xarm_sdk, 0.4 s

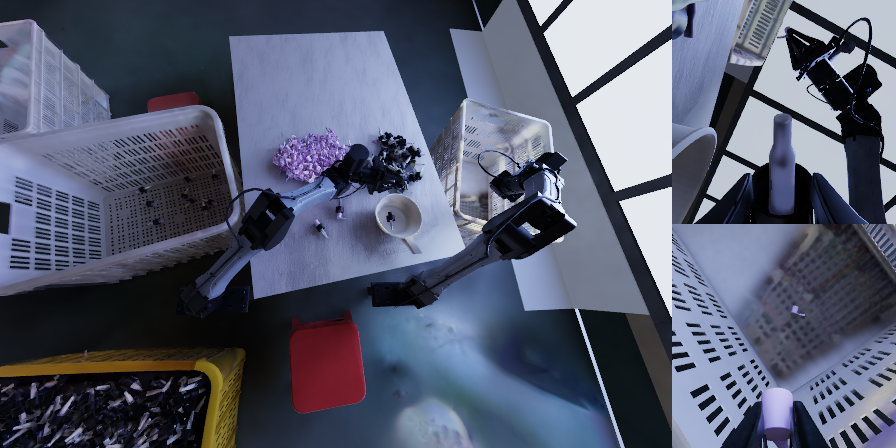R 376 -714 70, 32 -32 -89, -74 -68 -2, 15. L 370 -288 128, -7 -99 -15, 45 -17 88, 29. Camera 31 -11 745, 29 -10 -95, -3 -100 9
right.set_servo_cartesian([376.2, -714.1, 70.3, -178.6, -27.1, -48.1])
right.set_gripper_position(128)
left.set_servo_cartesian([369.6, -287.8, 127.9, 99.8, 27.0, 0.4])
left.set_gripper_position(247)

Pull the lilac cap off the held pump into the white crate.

right.set_servo_cartesian([370.9, -715.6, 62.5, -178.7, -25.7, -49.6])
right.set_gripper_position(0)
left.set_gripper_position(0)
